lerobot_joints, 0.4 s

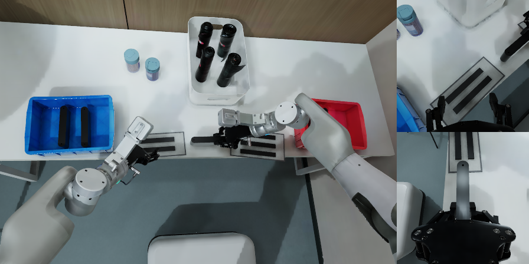R joints 76 10 -105 -34 48 4 57, 529 16 69, -3 60 -80, 100 5 0, 21. L joints -56 69 80 -100 -73 23 -3, 490 250 126, 59 -39 -71, -56 -83 0, 71. Camera 298 210 875, 29 -15 -94, -2 -99 15
{"right_j1.pos": 75.8, "right_j2.pos": 10.0, "right_j3.pos": -104.5, "right_j4.pos": -34.5, "right_j5.pos": 47.6, "right_j6.pos": 3.6, "right_j7.pos": 57.0, "right_grip.pos": 29, "left_j1.pos": -56.3, "left_j2.pos": 68.8, "left_j3.pos": 79.8, "left_j4.pos": -100.2, "left_j5.pos": -72.6, "left_j6.pos": 23.2, "left_j7.pos": -2.6, "left_grip.pos": 100}

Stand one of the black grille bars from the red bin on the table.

{"right_j1.pos": 73.5, "right_j2.pos": 6.8, "right_j3.pos": -104.9, "right_j4.pos": -28.2, "right_j5.pos": 47.2, "right_j6.pos": 0.4, "right_j7.pos": 57.9, "right_grip.pos": 12, "left_j1.pos": -56.3, "left_j2.pos": 68.8, "left_j3.pos": 79.8, "left_j4.pos": -100.2, "left_j5.pos": -72.6, "left_j6.pos": 23.2, "left_j7.pos": -2.6, "left_grip.pos": 100}
